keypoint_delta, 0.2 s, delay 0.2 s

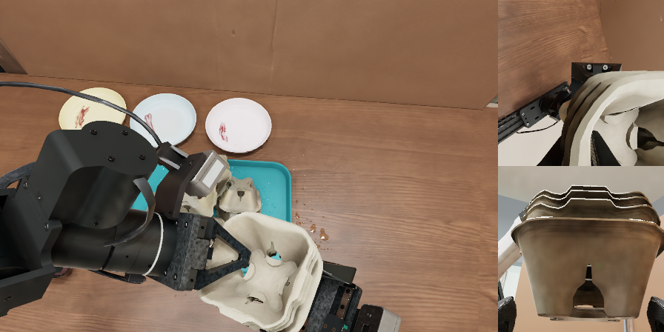R 50 425 64, -69 -67 27, 43 -8 90, 85. L -6 393 99, 80 60 3, 58 -75 -32, 14. Camera 847, 2 88 47, 100 -2 0

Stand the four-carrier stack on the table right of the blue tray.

R546508494495508571550518546 L500497500496505500505495496
